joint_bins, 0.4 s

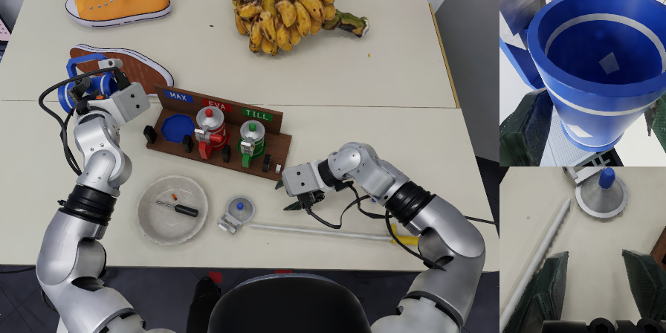R joints -65 -55 60 7 30 7 66, 274 -50 54, -13 67 -73, 96 27 7, 43. L joints -69 60 -46 18 19 44 -38, 456 306 176, 81 33 -48, -44 -21 -87, 62. Camera 79 30 678, 39 -2 -92, -5 -100 0

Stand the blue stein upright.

140 147 119 123 155 151 97 137 148 108 164 122 125 150 188 66
